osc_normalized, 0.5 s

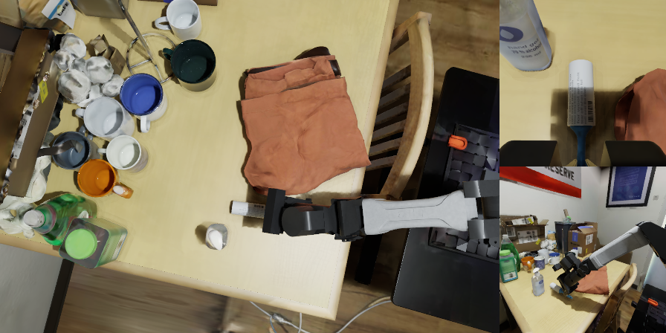R 503 152 22, 63 6 -78, 10 -99 0, 8. Camera 577 186 1150, 3 -11 -99, -97 -25 0

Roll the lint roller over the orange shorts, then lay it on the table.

[-0.104, -0.203, 0.424, -0.051, -0.051, 0.263, 1.00]
